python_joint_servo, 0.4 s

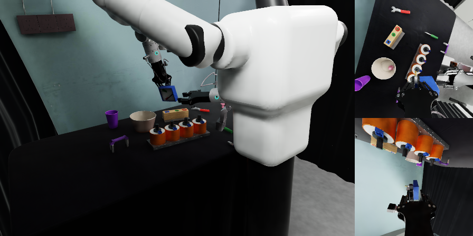R joints 30 35 -79 -127 -141 -23 62, 377 37 218, 89 40 -20, -44 86 -24, 37. L joints -120 18 127 -76 -85 52 -44, 473 68 227, -6 -28 -96, -90 -40 17, 10. Camera -438 532 525, 80 -46 -39, -50 -87 -1
right.servo_j([0.523, 0.618, -1.380, -2.221, -2.456, -0.398, 1.087])
right.gripper.move(0.037)
left.servo_j([-2.094, 0.310, 2.212, -1.325, -1.483, 0.903, -0.774])
left.gripper.move(0.010)

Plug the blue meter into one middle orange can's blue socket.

right.servo_j([0.589, 0.617, -1.430, -2.208, -2.411, -0.367, 1.116])
right.gripper.move(0.038)
left.servo_j([-2.098, 0.307, 2.219, -1.325, -1.489, 0.899, -0.773])
left.gripper.move(0.000)
